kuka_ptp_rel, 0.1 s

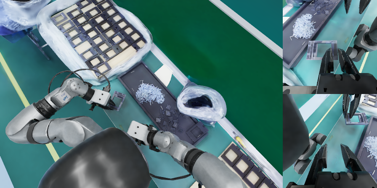R joints -124 -34 127 -32 77 -12 11, 105 69 86, -38 62 -69, 85 52 1, 34. L joints 62 43 54 -46 -29 13 -67, 93 201 72, 37 -60 -71, -85 -53 1, 15. Camera 107 16 663, 19 25 -95, 80 -61 0

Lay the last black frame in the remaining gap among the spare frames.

R: GRIP(35.3)
L: PTP_REL {A1 0.07, A2 0.05, A3 -0.08, A4 -0.08, A5 0.01, A6 -0.02, A7 0.16}
L: GRIP(0.0)
